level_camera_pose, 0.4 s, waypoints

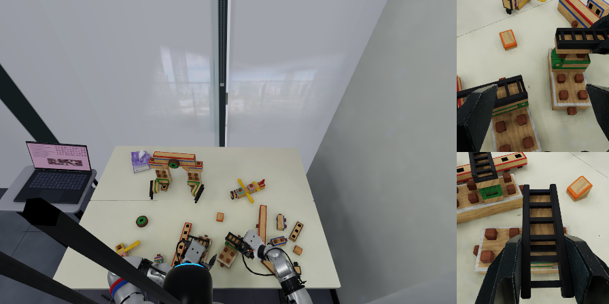R 67 900 337, -73 50 46, 54 0 84, 31. L -63 860 296, 47 51 72, 84 0 -54, 79. Camera 1000, 2 73 68, 100 -2 0
R517725334427550546554500584031 L484715324547551572584500446079

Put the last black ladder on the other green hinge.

R517727334427550546554500584000 L484715324546551573585500447080
